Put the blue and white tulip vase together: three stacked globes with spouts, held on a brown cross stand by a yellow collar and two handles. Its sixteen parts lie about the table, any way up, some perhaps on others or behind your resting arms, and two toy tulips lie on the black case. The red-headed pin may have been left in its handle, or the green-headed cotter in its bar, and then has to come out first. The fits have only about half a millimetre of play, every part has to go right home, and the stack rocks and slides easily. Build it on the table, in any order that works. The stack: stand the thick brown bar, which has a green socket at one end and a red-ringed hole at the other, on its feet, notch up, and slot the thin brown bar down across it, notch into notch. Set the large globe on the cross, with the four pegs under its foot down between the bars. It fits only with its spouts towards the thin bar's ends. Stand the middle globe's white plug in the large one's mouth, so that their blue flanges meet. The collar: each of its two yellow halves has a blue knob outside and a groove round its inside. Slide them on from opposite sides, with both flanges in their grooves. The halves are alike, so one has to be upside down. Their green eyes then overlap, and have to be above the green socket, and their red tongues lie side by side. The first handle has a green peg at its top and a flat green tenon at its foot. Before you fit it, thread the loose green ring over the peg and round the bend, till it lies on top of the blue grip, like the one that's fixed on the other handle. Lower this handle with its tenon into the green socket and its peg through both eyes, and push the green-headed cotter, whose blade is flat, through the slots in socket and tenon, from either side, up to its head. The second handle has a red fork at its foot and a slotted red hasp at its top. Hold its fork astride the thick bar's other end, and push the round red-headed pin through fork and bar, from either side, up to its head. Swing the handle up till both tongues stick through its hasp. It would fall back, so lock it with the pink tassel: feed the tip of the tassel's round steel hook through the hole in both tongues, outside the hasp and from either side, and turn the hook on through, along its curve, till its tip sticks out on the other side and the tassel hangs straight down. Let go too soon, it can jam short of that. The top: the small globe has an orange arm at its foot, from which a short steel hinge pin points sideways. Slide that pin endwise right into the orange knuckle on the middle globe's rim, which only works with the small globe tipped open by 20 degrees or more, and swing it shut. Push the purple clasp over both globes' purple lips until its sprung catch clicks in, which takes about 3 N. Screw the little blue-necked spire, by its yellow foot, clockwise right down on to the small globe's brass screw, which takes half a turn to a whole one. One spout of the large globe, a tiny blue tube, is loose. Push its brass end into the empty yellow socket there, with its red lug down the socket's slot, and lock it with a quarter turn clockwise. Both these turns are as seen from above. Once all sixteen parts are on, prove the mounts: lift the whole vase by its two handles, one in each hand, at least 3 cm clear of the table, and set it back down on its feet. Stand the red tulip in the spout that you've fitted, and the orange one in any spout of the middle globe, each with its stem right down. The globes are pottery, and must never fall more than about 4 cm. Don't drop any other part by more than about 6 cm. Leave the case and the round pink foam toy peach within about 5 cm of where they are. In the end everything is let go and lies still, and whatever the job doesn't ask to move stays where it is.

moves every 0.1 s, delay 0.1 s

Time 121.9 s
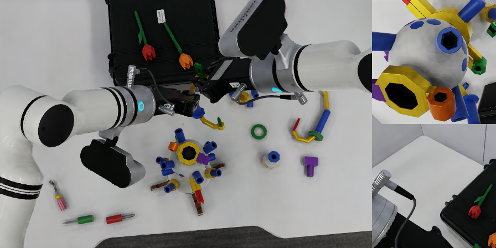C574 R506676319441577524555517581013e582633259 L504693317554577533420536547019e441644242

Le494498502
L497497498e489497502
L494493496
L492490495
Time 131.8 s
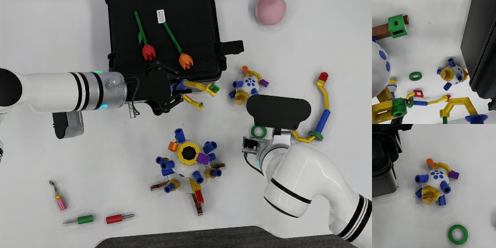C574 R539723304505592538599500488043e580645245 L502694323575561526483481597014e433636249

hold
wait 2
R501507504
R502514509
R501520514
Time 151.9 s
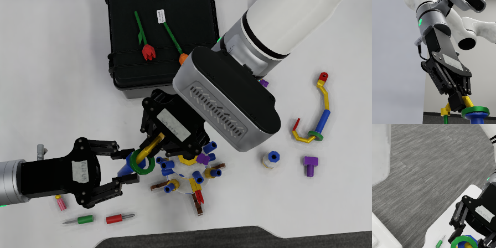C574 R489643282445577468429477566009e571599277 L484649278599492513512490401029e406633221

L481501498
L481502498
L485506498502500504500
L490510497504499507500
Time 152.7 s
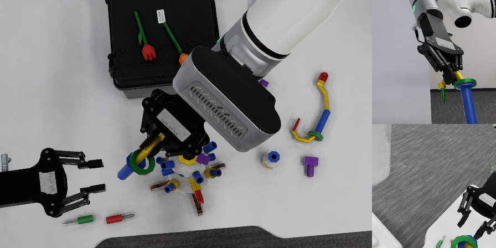C574 R489643282445577468428477566009e571599277 L472656276598509516516503401029e400627215

L482532499512498522500
L483534500511499522500
L485534504511500522500
L488536505511500521500
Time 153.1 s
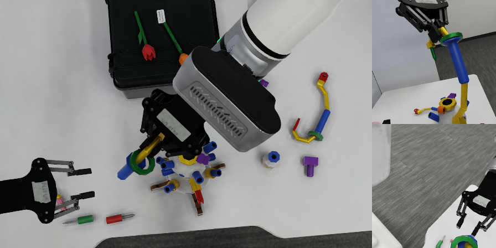C574 R489643282445577468428477566009e571599277 L466669276591536522514523404029e396622208

L490537507512501520500e500500491
L491538508512502520500
L494537512513502519500
L495538512513501519500
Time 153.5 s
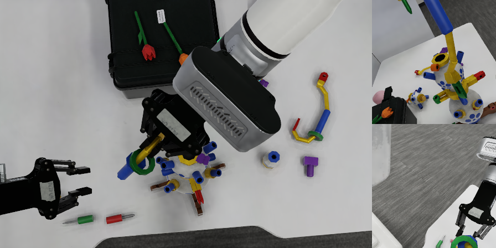C574 R489643282445577468429477566009e571599277 L462684280577557528503541409029e396621205

L496540513513501518500
L497539514514501517500
L501539517513501516500
L503540518512501516500
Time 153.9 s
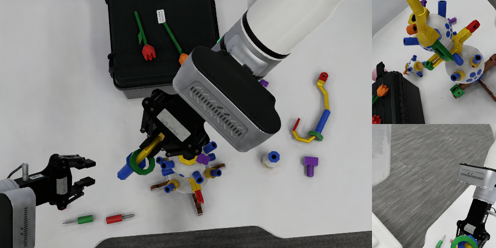C574 R489643282445577468429477566009e571599277 L460700286560569539489556418029e398625205

L506538522511502516500
L508537523510502515500e525530509
L508534523510502513500e530532505
L509532519507501511500
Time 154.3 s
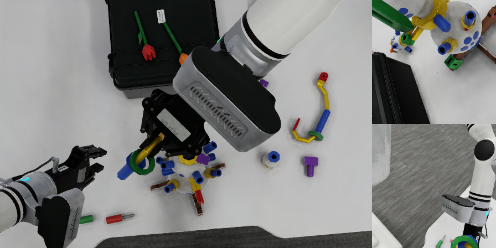C574 R489643282445577468429477566009e571599277 L461716295545575549474563427029e405634208

L507526516506501510500
L508521514505502509500
L505517510503501507500
L504512509503501505500
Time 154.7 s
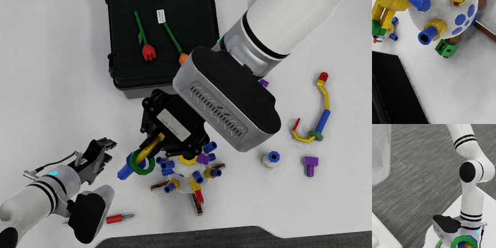C574 R489643282445577468429477566009e571598277 L464726301535577554465564432029e415643211

R502492505 L501507505502500503500
R504483510 L500502502e506504498
R506484521499501501492
R507489528498502502492 L499501498
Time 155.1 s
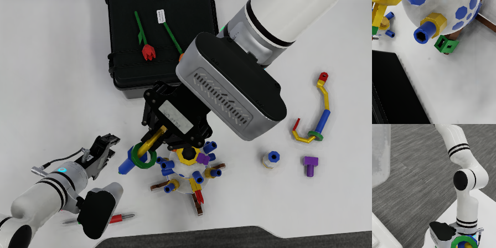C574 R490640285445577467428477566009e570596277 L464728304532577555462564433029e419645211

R503516526496508501492 L500501498
R497538520494511500492 L499501498
R498547516491515496492 L499501498
R499542515490518493492 L499501499
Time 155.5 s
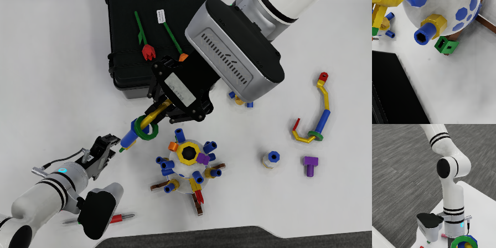C574 R490645294441574468434479572009e567596277 L465728303532577555462564433029e419645211

R498535514491520492492 L498502499
R499534514491521491492 L499502499
R499531513492520492492
R500531514492521492492
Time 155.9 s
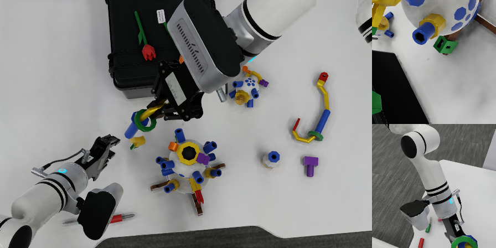C574 R489662300442578476461499592009e566602276 L464728303532577555462564433029e419645211

R501529513493522491492
R501527512493523491492
R500523512493522492492e497514496
R501522512494523491492e494512497
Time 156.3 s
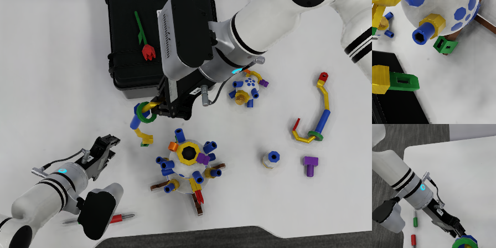C574 R489673306446583486495514599009e566607275 L464728303532577555462564433029e419646211

R502522509494524490492
R502519509495524491492
R502515511497525492492
R502513510497525491492
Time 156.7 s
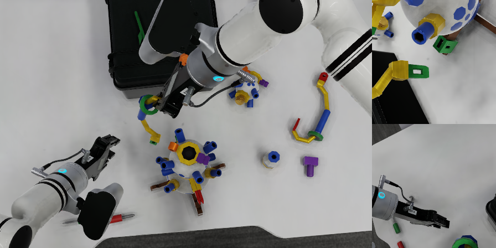C574 R490681310454589497534521592009e564610274 L464728303532577555462564433029e419646211

R502510509498525492492
R501508509499525492492
R501508509500525492492
R502508509501525492492
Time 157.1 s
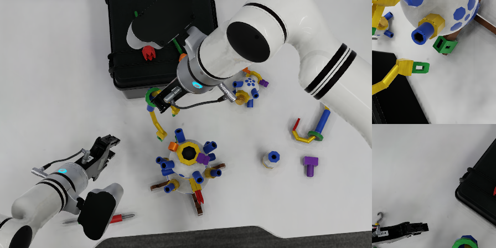C574 R492685314467594509570518569009e561610274 L464728303532577555462564433029e419646211

R501508507503524492492
R502509507504524491492
R503506497504518490492
R505503488504513489492
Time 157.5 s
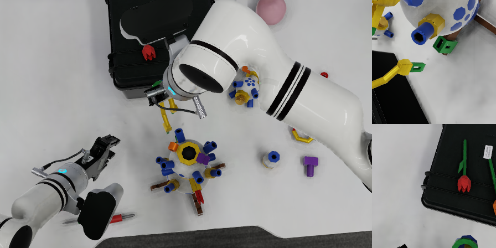C574 R493689316484596521592507538009e554609273 L464728303532577555462564433029e419646211

R505503479502506493492
R504503475
R505510485
R505514497
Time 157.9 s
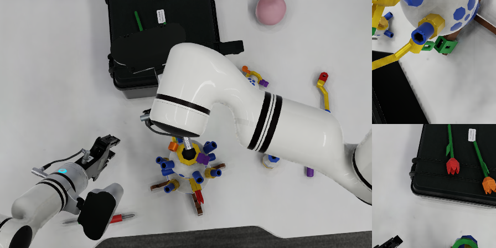C574 R495691308493597524595499530009e551611272 L464728303532577555462564433029e419646211

R502510501
R500504500
R500501502
R501500502
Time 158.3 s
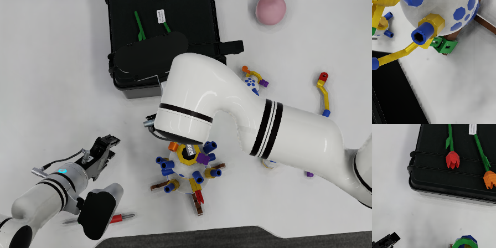C574 R496694307493597524595499531009e552613271 L464728303532577555462564433029e419646211

R501500502
R501500502
R501500502
R501500502
R501500502
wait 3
R501500501501501500492
R501500502502501499492
hold
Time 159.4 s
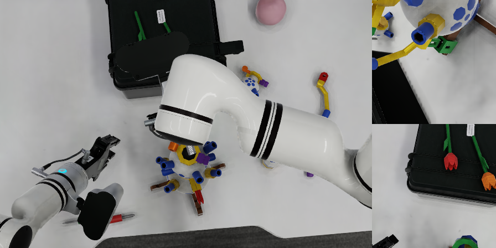C574 R496694308493597525595499530009e552613271 L464728303532577555462564433029e419646211

hold
hold
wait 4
R500500499
hold
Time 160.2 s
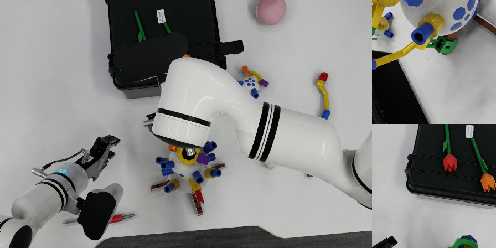C574 R496694308494596527595498530009e552613271 L464728303532577555462564433029e419646211

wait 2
R499502499
R499504499
R499506500
R500506501
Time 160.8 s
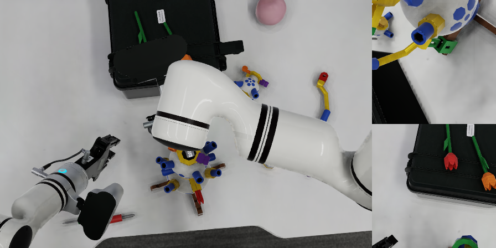C574 R496695308494596527595497530009e551613271 L464728303532577555462564433029e419646211

R500505500e501496502
R500505500e501495502
R500503502
R500504502
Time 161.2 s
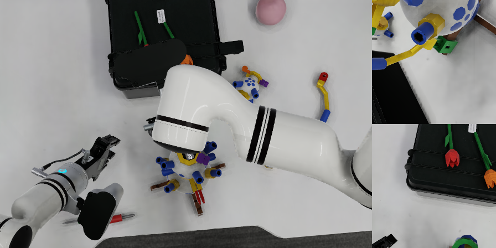C574 R496697308494596526595497530009e551613271 L464728303532577555462564433029e419646211

R500503501
hold
hold
hold
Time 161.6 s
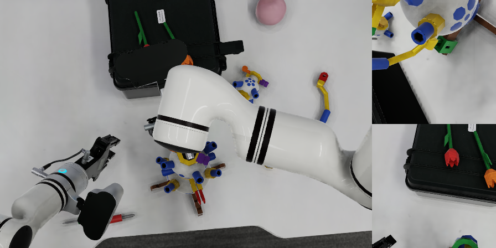C574 R496698308494596526595497530009e551613271 L464728303532577555462564433029e419646211

R500503501
R500505501499501500492
R500507500
R500507500
R499507499
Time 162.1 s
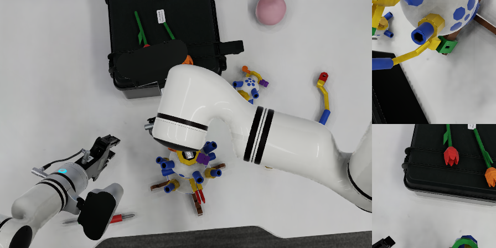C574 R496700308495596526596498529009e551614271 L464728303532577555462564433029e419646211

R499507499
R499505499
R500502499e499495502
Re500495502
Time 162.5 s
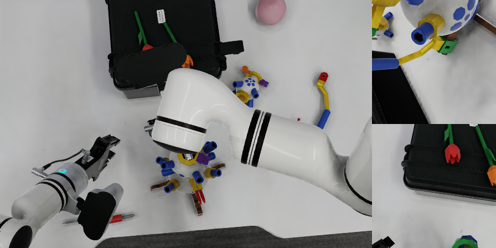C574 R496702308495596526596497529009e550614270 L464728303532577555462564433029e419646211

hold
hold
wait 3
R500501499499500500517
R500501499499500500517
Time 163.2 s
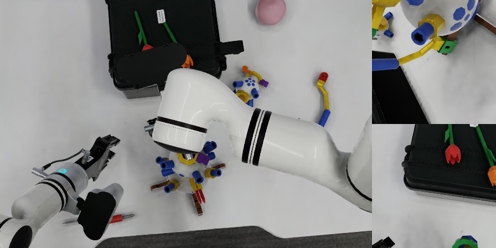C574 R496702308494596526596498529010e550613271 L464728303532577555462564433029e419646211

R500500500500500500514
hold
R499493500
R500486498
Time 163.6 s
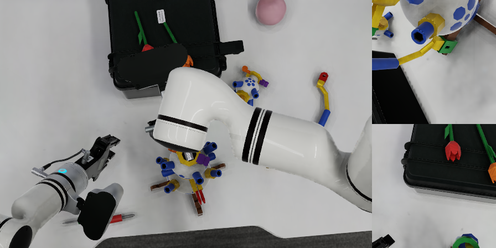C574 R496702307495597525596498529025e550613271 L464728303532577555462564433029e419646211

R500479498
R501476498
R500484500
R500493502e500492503
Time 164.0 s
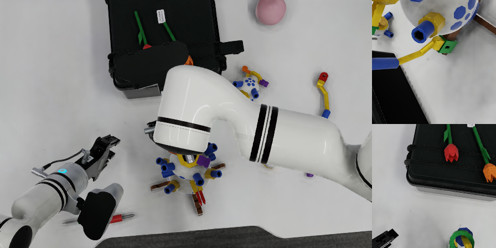C574 R496696305495597525596498529025e552611272 L464728303532577555462564433029e419646211

R499497503
R498496504
R499497504
R500497503
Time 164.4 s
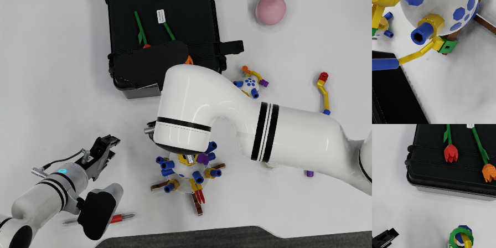C574 R496695305495597525596498529025e552609273 L464728303532577555462564433029e419646211

R499497503
R499498503
R500498503
R500498503
R499498503
R499498503
R499498503
R499498503
R499498503
R499498502
hold
